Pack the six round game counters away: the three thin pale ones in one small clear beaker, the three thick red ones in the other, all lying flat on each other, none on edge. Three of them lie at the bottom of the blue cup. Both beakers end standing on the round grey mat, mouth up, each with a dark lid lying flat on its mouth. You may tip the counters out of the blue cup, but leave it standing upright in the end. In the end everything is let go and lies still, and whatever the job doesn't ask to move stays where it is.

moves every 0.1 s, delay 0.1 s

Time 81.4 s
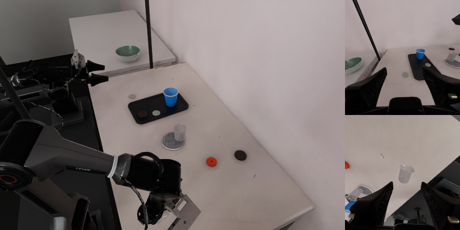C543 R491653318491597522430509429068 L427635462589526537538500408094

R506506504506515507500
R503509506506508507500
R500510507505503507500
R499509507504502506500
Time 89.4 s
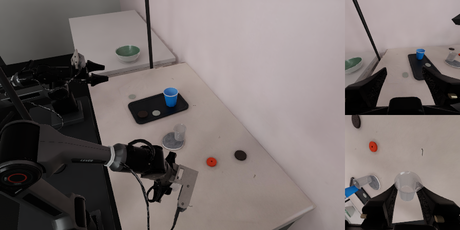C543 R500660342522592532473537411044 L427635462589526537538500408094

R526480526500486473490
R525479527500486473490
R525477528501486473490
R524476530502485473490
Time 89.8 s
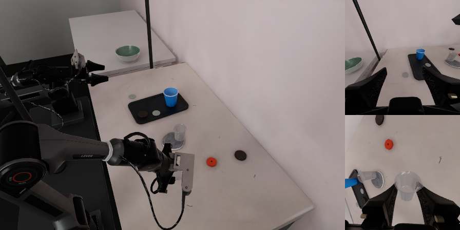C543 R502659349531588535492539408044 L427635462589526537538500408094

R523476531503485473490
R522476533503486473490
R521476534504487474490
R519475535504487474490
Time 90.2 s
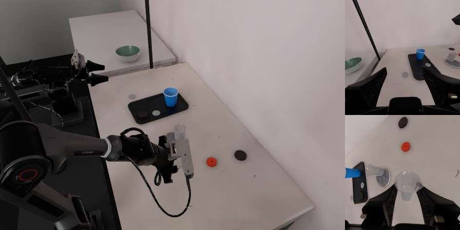C543 R504657358540582542517538409044 L427635462589526537538500408094

R517474535503486473490
R515473536504487473490
R514472537504487472490
R512470537504487471490
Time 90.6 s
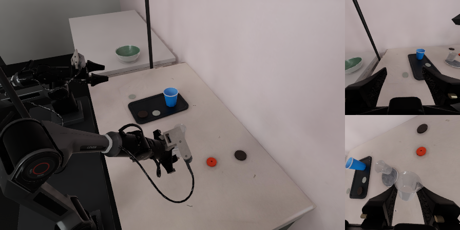C543 R504656369546574550541532415044 L427635462589526537538500408094

R510468538504487471490
R507467538505489471490
R506466537505489471490
R503466537506488471490
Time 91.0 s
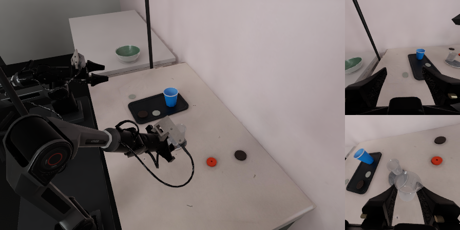C543 R501655379550565557560521423044 L427635462589526537538500408094

R501465536507488471490
R504466528508492476490
R503465526508492477490
R503465526509493478490
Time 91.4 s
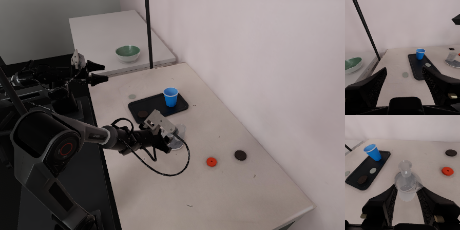C543 R497654385552559562571511430044 L427635462589526537538500408094

R502465527509492478490
R505465523510494480490
R508469519510496483490
R510472517510497485490
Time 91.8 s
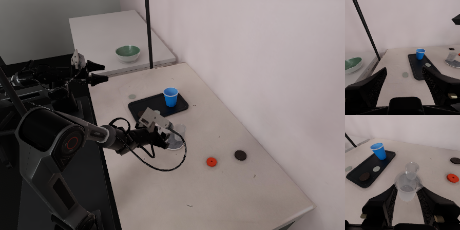C543 R495655389552554566577503436044 L427635462589526537538500408094

R511473517511498486490
R511472517511498487490
R511472518512498487490
R511472518512498487490
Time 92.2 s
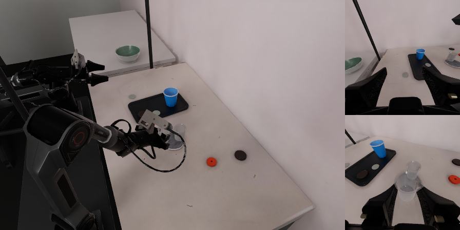C543 R495657390552554566578500438044 L427635462589526537538500408094

R511470517512498488490
R511466516512498488490
R511464516512499489490
R511463515513499489490
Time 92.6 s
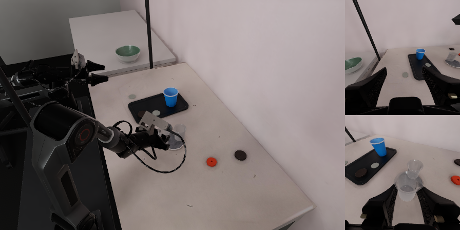C543 R495659391552554566579499439044 L427635462589526537538500408094

R511464515513500489490
R511463515513500489490
R511463514512499489490
R511464514512499489490
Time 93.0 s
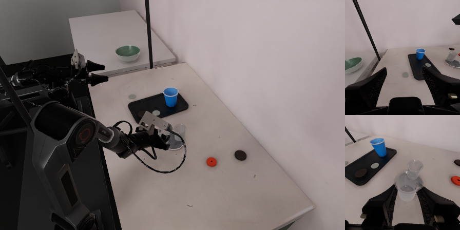C543 R495659391552553567579499439044 L427635462589526537538500408094

R511464514512500489490
R511464514512500489490
R511464514512499489490
R511464514512500490490
R511464514512500490490
R511464514512500490490
R511464514512500490490
R511464514512500490490
R511464514512500490490
R511463514512500490490
R510465513512500490490
R509469512510499491490
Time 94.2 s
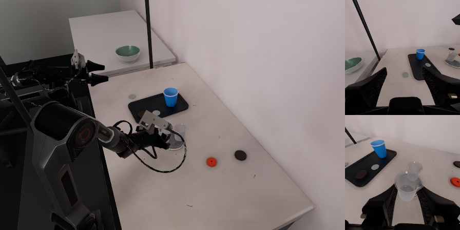C543 R496658391553551567579499439044 L427635462589526537538500408094

R508473510509499492490
R507474510509500493490
R508474509509500493490
R508474508508500493490
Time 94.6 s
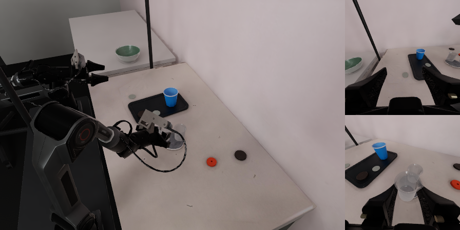C543 R496657392553550569580498439044 L427635462589526537538500408094

R508475508508501493490
R508475508508501493490
R511479512511501491490
R514482515514500489490
R515486516515500488490
R514489515514500489490
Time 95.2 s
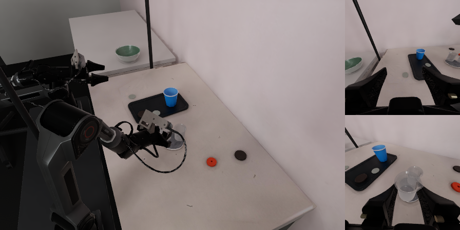C543 R497657395555544571580498440044 L427635462589526537538500408094

R511490510511500491490
R509490507510500493490
R508489506509500494490
R507490505508500494490
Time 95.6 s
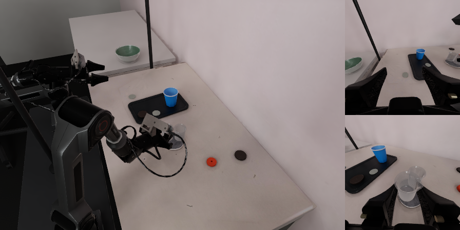C543 R499661396556540572580497439044 L427635462589526537538500408094

R506491505508500494490
R505490504508500494490
R505487504508500495490
R505486503508500495490
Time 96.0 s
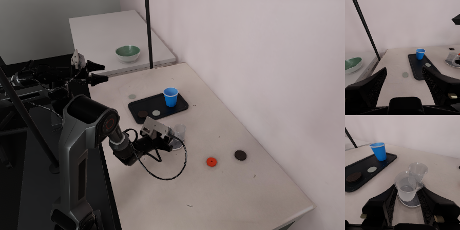C543 R499664396556540572580497440044 L427635462589526537538500408094

R505487503507500495490
R504488503507500494490
R504489502507500494490
R503489502507500495490
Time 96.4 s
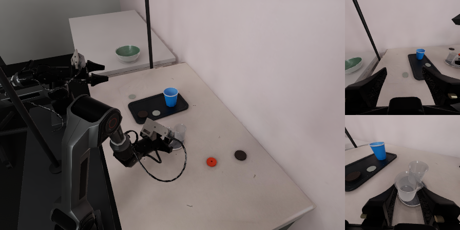C543 R499665396557538573579497439044 L427635462589526537538500408094

R503488502506500496490
R503489502505500497490
R503489502505500497490
R503489502505500496490
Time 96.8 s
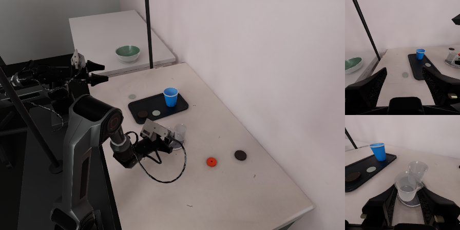C543 R499665396557537573579498439044 L427635462589526537538500408094

R503488502505500496490
R502488502505500496490
R502489502505500497490
R503489502505500497490
R504489501505500497490
R503489501505500497490
R502488502505500497490
R502488502505500496490
R503489502504500496490
R503489502504500496490
R503489501505500497490
R504489501505500497490
R504489501505500497490
R502489502504500496490
R502489502504500496490
R503489502505500497490
R504489501505500497490
R503489501505500497490
R503489502504500496490
R502488502504500496490
R502488502505500497490
R503489501505500497519
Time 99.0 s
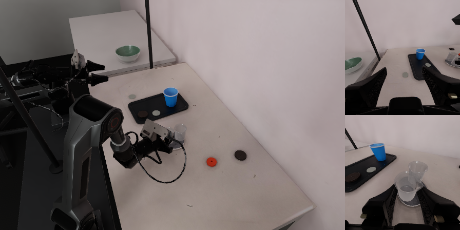C543 R499665396557537573579498439044 L427635462589526537538500408094

R504489501505500497519
R504488502505500496513
R503486503505500496500
R503485503505500496500
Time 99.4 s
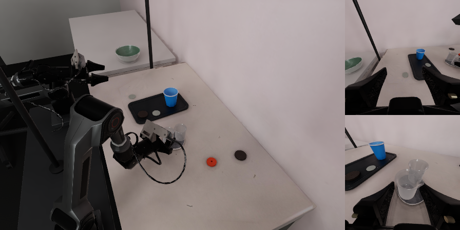C543 R499666396557538573579498439062 L427635462589526537538500408094

R504484503506500496500
R505484503506500496500
R505484503506500496500
R504483504506500496500
R504483504506500496500
R504483504506500496500
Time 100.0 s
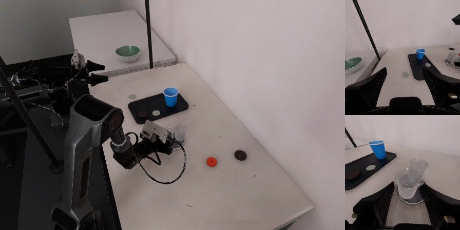C543 R499667396557538573579498439062 L427635462589526537538500408094

R504483504506500495500
R504483504506500495500
R505482503507500495500
R505482503507500496500
R505482504507500496500
R504482504506500495500
R504482504506500495500
R505482504506500495500
R505483503507501496500
R505482503507501496500
R505482503507500495500
R506482503506500495500
R505482503506500495500
R504482504507500495500
R505482504507500496500
R505482504507500496500
R504482504507500495500
R505482504506500495500
R505482504506500495500
R505482504507500495500
R504482504507500496500
R496475494506500496500
R488468484505500496500
R485464479505500497500
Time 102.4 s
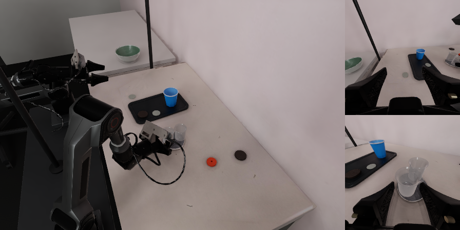C543 R497666394556539573580498439062 L427635462589526537538500408094

R487451488505500497500
R490441497504499496500
R495439515504498496500
R499444530504497497500
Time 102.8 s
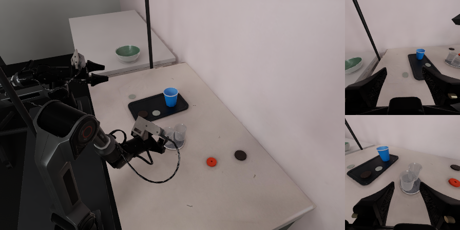C543 R492655389555541573580498440062 L427635462589526537538500408094

R503456542505496497526
R503466546505496497526
R504473544505496496514
R504478545505497496500
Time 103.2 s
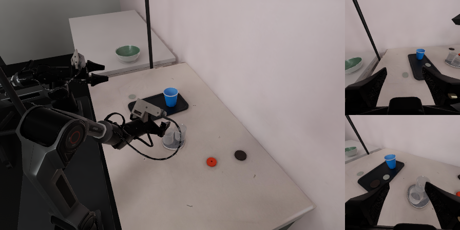C543 R491646401551542575583500444087 L427635462589526537538500408094

R505479546506497496500
R505477546507497496500
R506475546507497495500
R506473547507497495500
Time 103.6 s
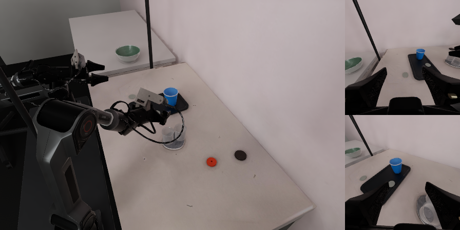C543 R491645417546542578586501448088 L427635462589526537538500408094

R506472546507497495500
R506475546507497495500
R506477543508497495500
R506477538508498495500
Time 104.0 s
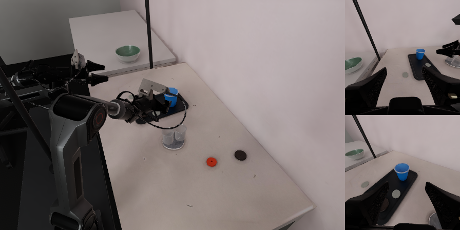C543 R491645429543542580588502452088 L427635462589526537538500408094

R505475525508499495500
R506477519508499495500
R508479516508500495500
R508480516508501495500
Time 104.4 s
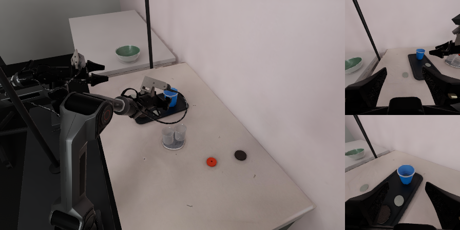C543 R492649437541543581589502454088 L427635462589526537538500408094

R509479514508501495500
R509475513509501494500
R509472512510501494500
R510470512510501494500
